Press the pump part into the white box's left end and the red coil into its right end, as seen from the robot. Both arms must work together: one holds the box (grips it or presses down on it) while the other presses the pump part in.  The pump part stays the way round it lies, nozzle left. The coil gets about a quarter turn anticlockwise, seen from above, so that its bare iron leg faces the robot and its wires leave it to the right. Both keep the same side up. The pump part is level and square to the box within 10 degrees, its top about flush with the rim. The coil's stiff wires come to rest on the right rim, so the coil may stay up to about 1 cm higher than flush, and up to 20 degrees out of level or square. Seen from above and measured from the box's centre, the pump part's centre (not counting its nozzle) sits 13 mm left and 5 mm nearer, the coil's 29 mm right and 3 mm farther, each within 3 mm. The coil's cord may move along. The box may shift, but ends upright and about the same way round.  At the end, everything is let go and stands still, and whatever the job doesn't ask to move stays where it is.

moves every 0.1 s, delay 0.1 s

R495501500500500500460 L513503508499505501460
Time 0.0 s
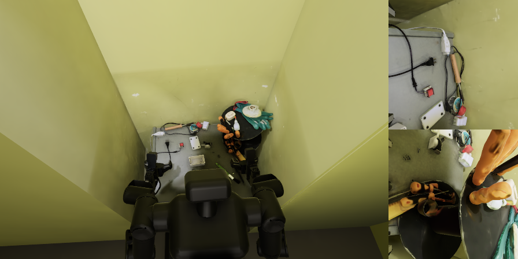C558 R556794382486560579598500518107e575785268 L446790379510556582599497490107e434786265

R489502500499501500460 L525506516499510501460
R487503501499501500460 L526505517499510501466
R486502501500500500460e500502506 L527505517499510501485
R486503501499501500471e502501506 L530505519498512502500e477500533
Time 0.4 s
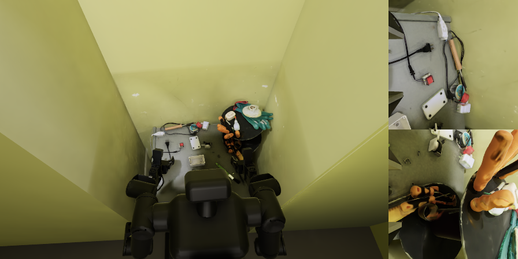C558 R552795382487561578599500516054e573785269 L456792385520558579597499477065e430787273

R489503501499501500483 L526505517498510502500e477498531
R488502501499500500495 L521504518498509503500
R486503501 L528505518497511503500
R488502501 L524503516498509502500
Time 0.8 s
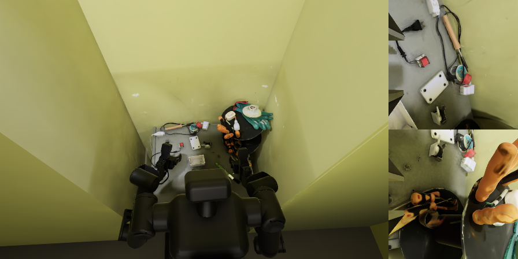C558 R548796382488562577599499515038e572786271 L466795390528561574593500464064e425787285

R487502501499501500500 L524503516497510502500
R485503501e501502508 L528506517495512504500
R486501501e507501507 L522502515496509503500
R492503501499501499500 L523502515496509503500
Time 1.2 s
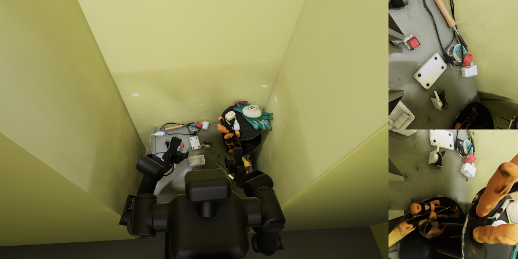C558 R542797382489563577599500514038e571787273 L477797396536566566587502451064e424785300

R486503501 L528504517495510504500e495485545
R487502501e501501506 L523502514496508503500e493485536
R487502501499501501500e503501507 L518502517497508504500
R487504501 L525504518495511504500
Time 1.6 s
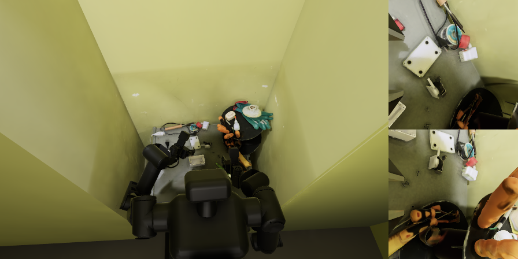C558 R538798383491564576599500512038e570787275 L488799402541573555579502439064e424779316

R488502501 L519502513496508503500
R487502500499500500500 L518501513497509503500
R485503501499502499500 L524505514496512504500e492470537
R480504501e499502511 L521505517497513504500e489463539
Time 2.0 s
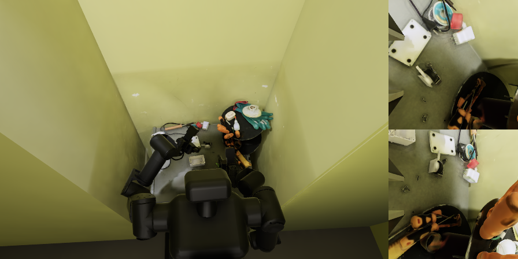C558 R533799383492565576599499511038e569788277 L497800406545577545570500429064e424773328

R479504501499500501500e503502513 L515505516497514504500
R483505501498501499500 L512506513498515504500
R482503501 L511505512499515503500
R480503501499500501500e497502511 L508506509499514502500
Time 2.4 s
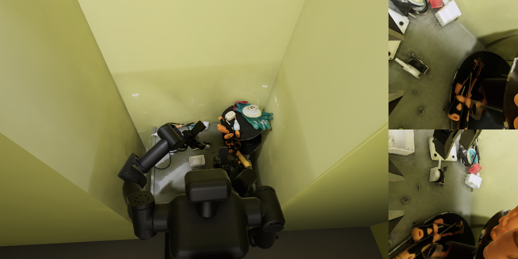C558 R526801384494566575600499509038e567789280 L505802411551580531553499415064e422759341

R481504501499501500500e501501513 L506506508500514502500
R482505501499501499500 L503507507500515501500
R480504500499500500500 L501507505500515500500
R481503501498501500500 L498507505501514500500
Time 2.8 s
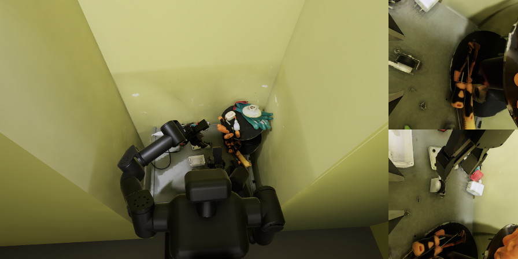C558 R518803384495567574600499508038e565789284 L509805413557580517530499405064e421751347

R481503501e498501514 L499506504501515500500
R482503501e506501516 L498506503501514500500
R487504501500500499500 L499505503501511500500
R488502500499501500500 L501505502500509500500
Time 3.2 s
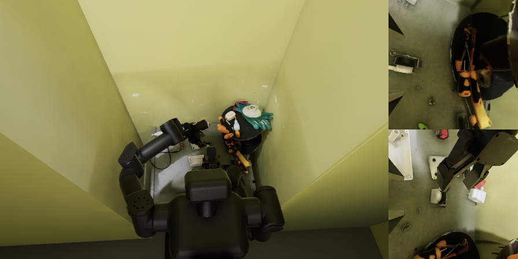C558 R512804385496569573600499506038e563790288 L509807414560580507512500401064e422748349

R492501500e505500512 L501502502500505500500
R494500501e511500514 L501502502500504500500
R495501502 L501501501500505499500
R493501500 L501502501500505499500
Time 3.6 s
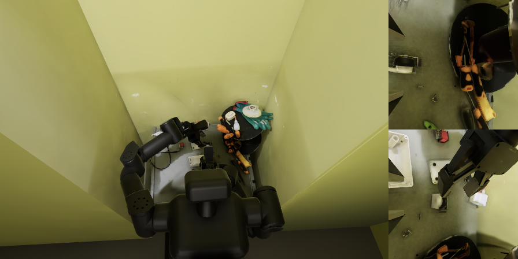C558 R509804385496569572600499505038e564790291 L509808415561579502503500400064e423747350

R494501500 L500502501500505500500
R493501500499501500500e504500511 L501502501500505500500
R493501501e505499513 L501501501501505500500
R497501502
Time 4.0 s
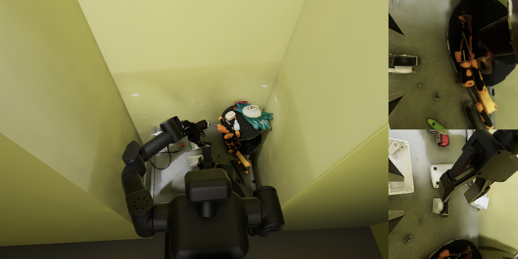C558 R506805385497570572600500504038e565790293 L510808415562579497495500400064e425746351

hold
hold
hold
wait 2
R499507507500500499488 L504505500500500500482
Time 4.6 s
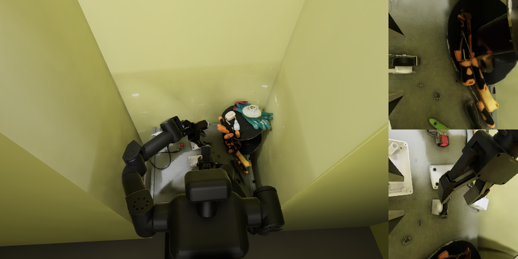C558 R506805385497570572600500505038e565789295 L510808415561579497494500400064e426746351

R497512512500500499488 L507508501500500499482
R498512511500500500491 L507509500499500499488
R498510507e511498511 L505510500
R499510505e512498512 L507509500
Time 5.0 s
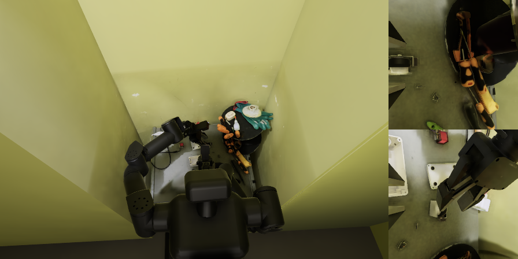C558 R505810389497570571600500504026e566789298 L512811415562578496494500400046e428748351

R500508505 L507509499
R499504502 L504505500
R500503501 L502505500
R499504500e508498506 L503505500
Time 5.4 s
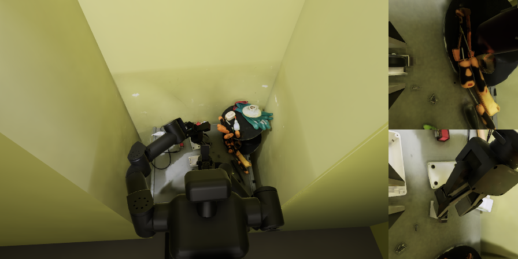C558 R505812390497570572600499504026e570789300 L514814415562578496494500400046e431749351

R500504500e509498507 L504506500
R500504500 L504506500
R500504500 L503506500
R500503500 L503504500
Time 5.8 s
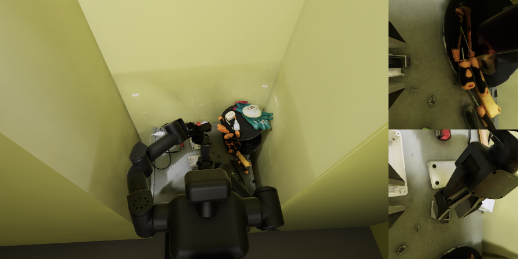C558 R505813390498570572600499504026e571788301 L515815415562578496494500400046e432749351

R500502500500500500474 L501502500500499500460
R499501499500499500474 L500501500500499500460
R499500499500499500485e503499503 L500501499500500500466
L499501500500500500474
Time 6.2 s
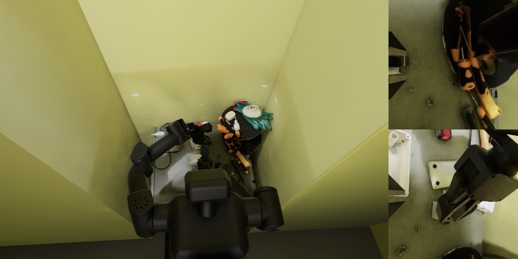C558 R505814390497570572600499505002e572788301 L516816415562578496495500400026e433750351

L499501500500499500474
L499501500500499500474
hold
hold
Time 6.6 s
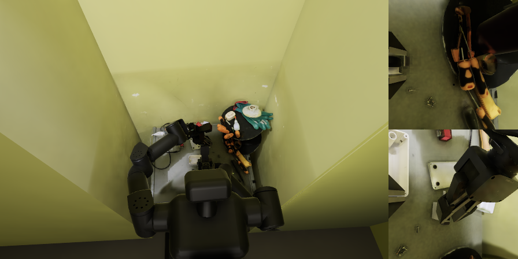C558 R505814390497570572600499505002e572788302 L516816415562578497495500400026e431749351

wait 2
L496491499
L493481498
L489470498
L486465497
L491477499
